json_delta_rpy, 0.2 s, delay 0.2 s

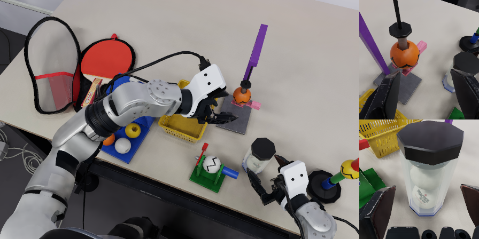R 357 -137 60, 60 72 -34, 77 -64 -1, 72. L 400 -16 175, 57 -68 -46, -76 -65 2, 54. Camera 74 -59 687, 43 21 -88, 44 -90 0

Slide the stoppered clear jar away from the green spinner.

{"right": {"position": {"x": 3.0, "y": 3.0, "z": -0.1}}, "left": {"position": {"x": 4.1, "y": 3.8, "z": -0.7}, "rotation": {"roll": -0.5, "pitch": -1.0, "yaw": 0.6}}}
